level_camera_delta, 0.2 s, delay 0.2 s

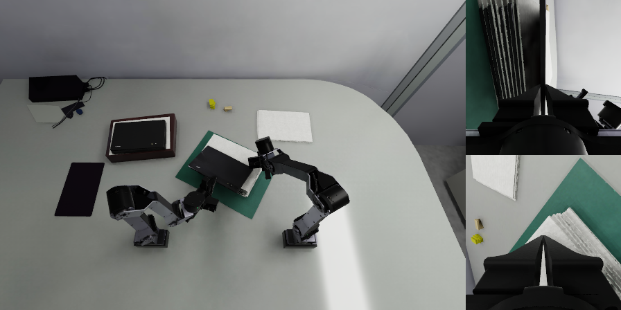R 137 935 535, -9 81 58, 17 59 -79, 0. L -64 909 418, 46 28 84, 14 -96 24, 5. Camera 1028, 1 86 50, 100 -1 0

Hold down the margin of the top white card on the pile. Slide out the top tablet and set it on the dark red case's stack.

R493486508505499504500 L473445513501485499495
